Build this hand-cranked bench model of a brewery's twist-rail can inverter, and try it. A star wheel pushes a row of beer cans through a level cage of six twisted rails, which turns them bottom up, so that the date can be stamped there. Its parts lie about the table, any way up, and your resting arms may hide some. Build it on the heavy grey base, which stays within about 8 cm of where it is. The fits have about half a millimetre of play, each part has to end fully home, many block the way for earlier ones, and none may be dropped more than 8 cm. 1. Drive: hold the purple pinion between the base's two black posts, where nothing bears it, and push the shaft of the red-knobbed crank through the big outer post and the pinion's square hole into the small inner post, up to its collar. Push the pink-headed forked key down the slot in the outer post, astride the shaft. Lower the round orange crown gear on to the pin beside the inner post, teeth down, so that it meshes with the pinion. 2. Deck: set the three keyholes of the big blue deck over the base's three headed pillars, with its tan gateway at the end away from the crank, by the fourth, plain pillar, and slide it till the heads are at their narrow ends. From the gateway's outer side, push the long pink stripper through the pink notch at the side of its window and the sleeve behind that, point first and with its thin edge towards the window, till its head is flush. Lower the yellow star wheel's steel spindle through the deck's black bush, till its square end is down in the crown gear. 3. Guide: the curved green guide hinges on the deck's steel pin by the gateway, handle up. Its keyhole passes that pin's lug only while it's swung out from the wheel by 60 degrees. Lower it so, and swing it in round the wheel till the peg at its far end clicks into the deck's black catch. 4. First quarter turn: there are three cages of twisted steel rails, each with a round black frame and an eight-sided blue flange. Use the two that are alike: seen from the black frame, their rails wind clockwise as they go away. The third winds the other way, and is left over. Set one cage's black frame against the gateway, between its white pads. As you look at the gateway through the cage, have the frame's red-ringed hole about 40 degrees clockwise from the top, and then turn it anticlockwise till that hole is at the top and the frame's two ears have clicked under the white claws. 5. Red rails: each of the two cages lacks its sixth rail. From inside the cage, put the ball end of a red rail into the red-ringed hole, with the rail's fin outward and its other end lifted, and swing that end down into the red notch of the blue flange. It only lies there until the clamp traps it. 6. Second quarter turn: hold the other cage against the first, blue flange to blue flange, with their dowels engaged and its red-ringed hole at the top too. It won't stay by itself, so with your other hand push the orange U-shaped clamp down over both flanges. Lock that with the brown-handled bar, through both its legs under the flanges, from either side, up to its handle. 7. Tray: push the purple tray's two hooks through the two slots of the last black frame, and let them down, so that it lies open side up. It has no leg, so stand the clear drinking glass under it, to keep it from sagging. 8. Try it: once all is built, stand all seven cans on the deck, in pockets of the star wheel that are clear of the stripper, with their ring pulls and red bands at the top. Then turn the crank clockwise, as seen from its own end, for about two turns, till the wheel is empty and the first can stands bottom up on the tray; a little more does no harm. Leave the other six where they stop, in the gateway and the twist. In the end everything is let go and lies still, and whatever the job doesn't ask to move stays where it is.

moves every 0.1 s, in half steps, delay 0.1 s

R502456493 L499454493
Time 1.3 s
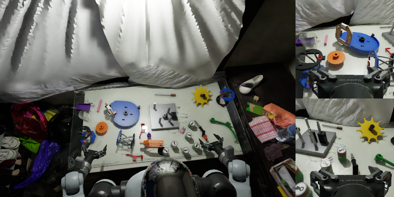C563 R589782325474558577595503530102e597738179 L423782313516560578598499480102e432729164

R503412485 L499408483
R522394476497492490500e557436484 L480398470491510502500e442426487
R541402468492486481500e586408487 L460412458480518504500e398396494
R560420460488480473500 L435434450472522508500
R567428459487478472500 L426446450471522506500
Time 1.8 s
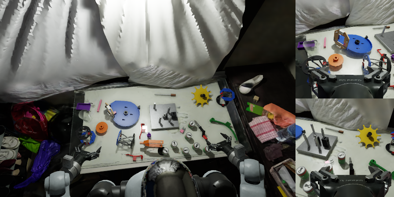C563 R595760318472565571592497539102e607724177 L418761304525569567595496469102e419713164

R576432460484480472500e572376499 L418452449470520505500e415354527
R576430460484480472500e561368501 L419452448470520505500
R575432458484478472500 L419450451473520505500
R575430458484478472500 L419448451473520505500
R577428461485480470500e522406510 L419446451471520503500
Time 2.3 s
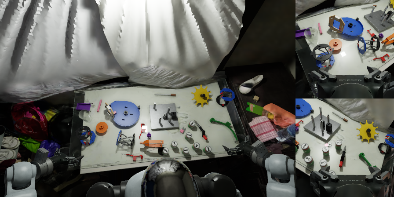C563 R610745307475578557581485556102e620701177 L403750291534584543587489453102e402686171

R576428462487480472500e516410510 L420446452471520503500
R546458477491488484500 L448468476484510503500
R520486496 L480486501
hold
hold
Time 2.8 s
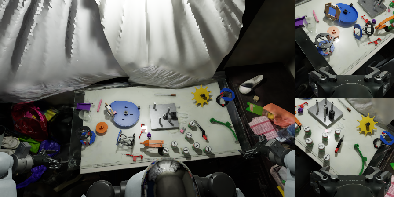C563 R621735301481585549572478566102e624687179 L391742284536590526582482446102e393678180

hold
R501512510501502507460 L518512519499506493460
R501522523502504514460 L539524537497512484460
R500526528503504516460 L551530546498514479460
R503518519501502510460 L533518530498508486460
R500518518501502510469 L533518530500508487465
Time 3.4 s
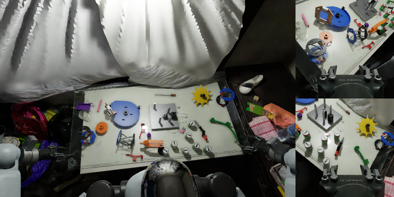C563 R621739305475583549575484565049e627689182 L399746291548585520575473440050e386681189

R499524524502504514481 L542522540500512482477e465536548
R499530527502506514494 L551528546499514480491e459542560
R500520518501504510500 L530518532500508487500
R496520519499504511500 L533518530498508486500
R495528525499504514500 L542524538499510483500
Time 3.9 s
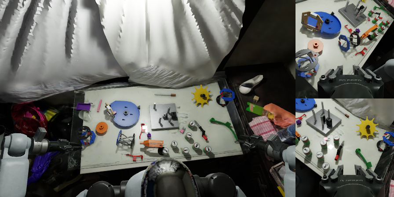C563 R621744310469580551578490562030e630691186 L409751299560579515565463434027e380686199

R494534526499504514500 L552530543497514481500
R497522518501504510500 L532518528498508488500e482526547
R493524516498506510500 L535518526497508490500e485526544
R490530522495508512500 L547522534496510485500
R487536524493506514500 L558528538496514483500
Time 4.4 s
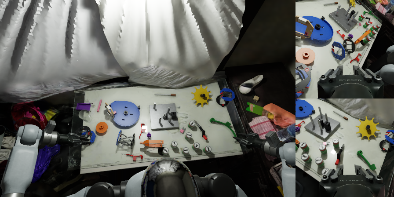C563 R620750316463578551581500559030e634693190 L420757308571570507553453429027e374690213

R491524518496504508500 L533520524497508490500
R490526516496504508500 L534522521495506491500
R486530520496506511500 L549524530495508488500
R484536521492508512500 L560530531492512488500
R490526516494506508500e515490521 L538520520495508491500
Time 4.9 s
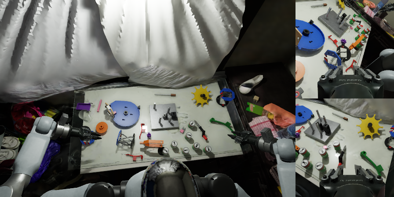C563 R616758321458576549584512554030e639695196 L435763316579561496539444427027e371691232

R489526515495506507500e515488521 L537522519494508492500
R486534514492508509500 L546528524494510492500
R480540517491508511500 L560532528494512490500
R488526513495504507500 L537522519495506494500e507482567
R486524512495504507500 L535524517495508497500e511472572
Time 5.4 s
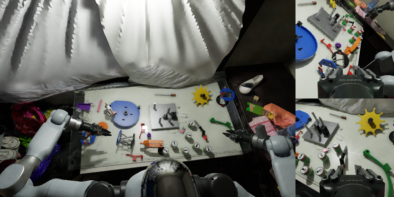C563 R613765325456576547585520548030e643694202 L446768321583555487529438427027e371692248

R483530517491508508500e517488530 L546526524495510497500
R479536518489508509500e521486537 L558534522493512495500
R486530509492504506500 L536526514495506497500
R488530508491506505500 L536526514493506498500e524490566
R483532514490510506500 L550530518493508498500e534488584
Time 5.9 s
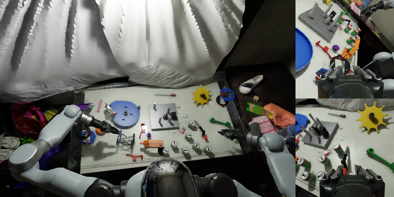C563 R609772329453576545586528542030e647693209 L458774325583551478521434428027e376690267

R476534515491508508500 L558536519494512500500
R485524510494506505500e511490525 L536524514497508500500
R485526510493506504500e512488527 L537526513496508501500
R482532510491508505500 L548530520496508501500
R476536509490508506500 L561534519496512501500e558502582
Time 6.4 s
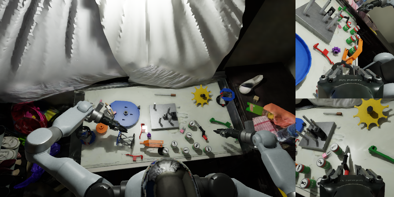C563 R604779334452577543587536533030e650693217 L472782329581549467514430430027e386690286

R484524506493506504500 L539526515498506501500e546490561
R482524507493506504500 L534528516500508506500
R479530510491508505500 L544536518499510508500
R476532512488508505500 L558536516500512506500
R484522509493506504500 L539524515500506503500
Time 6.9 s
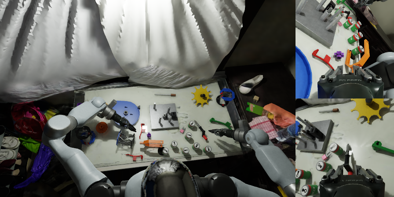C563 R600786336452578540588542524030e652693223 L483790332576551459510429430027e397691300

R487520506494504502500 L529522515501504504500e546496539
R490520506494506502500 L529522515501506504500e550492541
R488516508494504502500 L526520509500508506500
R491514505494504502500 L519516510
R494512505 L515514506500502503500
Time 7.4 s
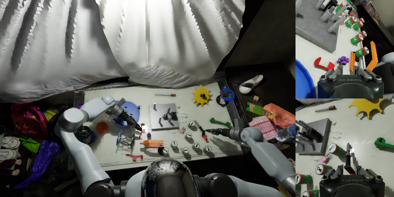C563 R597791338452579538587545518030e653693229 L492795335572553455508430430027e409692310

R495510504498502501500 L512510505e530494520
R495508504 L512508505501502502500e530490520
R497506503497502500500 L505510506501504504500
R496506501496502501500 L508506506
R496506501 L510506505
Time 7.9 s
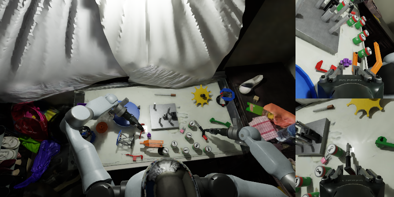C563 R595793339451579537587546515030e654693232 L495797336570555453508430429027e414692313

R498508501498502501500 L508508504500502500500
R498504501 L508504504e519494510
L503500503e514490507
L496500501
hold
